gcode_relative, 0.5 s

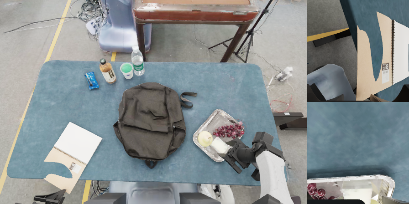R 303 -356 45, 9 18 -98, -70 71 7, 74. L 101 413 16, 70 5 -71, 69 -32 65, 50. Camera 200 -17 885, 39 1 -92, -1 -100 -1

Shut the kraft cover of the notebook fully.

T1 G91 G1 X-16.7 Y42.6 Z26.4 A-2.1 B-9.2 C5.1 S74.0
T2 G91 G1 X18.2 Y-9.6 Z-0.2 A-0.6 B-0.2 C0.1 S49.7
